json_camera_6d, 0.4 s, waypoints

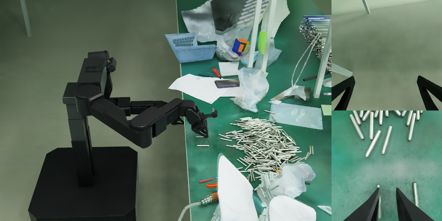R 196 114 1914, 51 73 46, -6 56 -82, 25. L 107 45 2543, 82 39 43, 5 69 -72, 99. Base. Camera 1212, 0 -83 -56
{"right": {"position": [0.196, 0.114, 1.914], "rotation": [0.861, -0.389, -0.329, -0.061, 0.564, -0.824], "gripper": 0.025}, "left": {"position": [0.107, 0.045, 2.543], "rotation": [0.576, -0.613, -0.541, 0.053, 0.688, -0.724], "gripper": 0.099}, "base": [0.000, 0.000, 0.000]}

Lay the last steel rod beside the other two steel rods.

{"right": {"position": [0.282, 0.140, 1.880], "rotation": [0.833, -0.303, -0.464, -0.248, 0.545, -0.801], "gripper": 0.033}, "left": {"position": [0.107, 0.045, 2.543], "rotation": [0.576, -0.613, -0.541, 0.053, 0.688, -0.724], "gripper": 0.099}, "base": [0.000, 0.000, 0.000]}
